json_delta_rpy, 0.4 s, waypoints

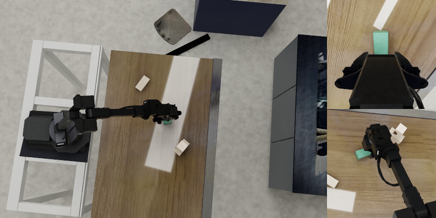R 363 71 55, 1 0 -100, 94 33 1, 49. Camera 359 -109 1347, -1 16 -99, 100 6 0

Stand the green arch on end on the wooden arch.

{"arm": {"position": {"x": -2.1, "y": 2.6, "z": -36.2}, "rotation": {"roll": 0.8, "pitch": 0.1, "yaw": 0.9}}}
